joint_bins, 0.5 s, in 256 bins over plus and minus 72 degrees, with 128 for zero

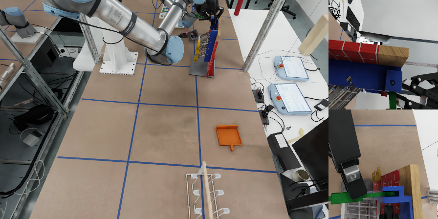R joints 47 -20 75 -93 112 -23, 666 40 345, 28 16 -95, 95 -15 26, 18. L joints -51 -137 -52 -217 -113 -131, 629 96 342, 25 -97 -4, 12 -1 99, 13. Camera 403 -1124 972, -2 58 -82, 100 6 1

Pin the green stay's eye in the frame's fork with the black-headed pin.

129 124 133 127 129 127 57 128 128 128 128 128 128 0
